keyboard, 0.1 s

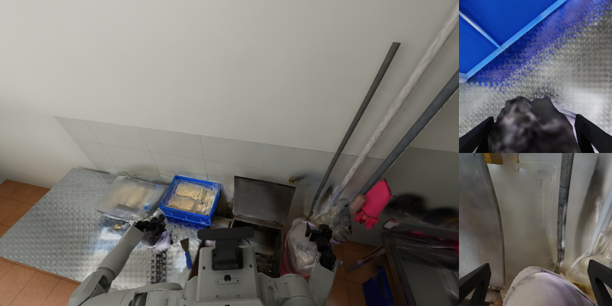R 474 1121 489, 10 27 96, 99 1 -11, 89. L -530 1346 593, 37 84 40, 61 10 -79, 73. Camera 1424, -2 71 70, 100 3 0

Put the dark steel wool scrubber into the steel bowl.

L> f2 x6
